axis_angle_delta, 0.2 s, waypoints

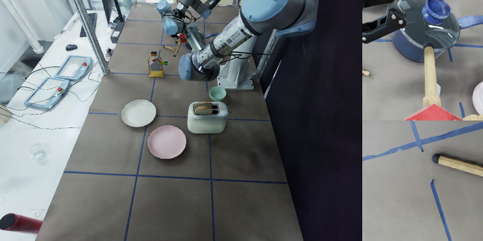R 511 -306 181, 53 28 -80, -84 32 -44, 40. L 397 -171 219, -39 -36 -85, -92 15 36, 65. Camera 371 1121 1008, 1 -57 -82, -100 -4 1

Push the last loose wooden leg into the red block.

right position: 0.6 -1.5 -2.0; rotation: -0.01 0.29 -0.96 26.7; gripper: 4.0
left position: -0.4 0.2 -0.3; rotation: -0.29 0.39 -0.87 0.8; gripper: 2.4
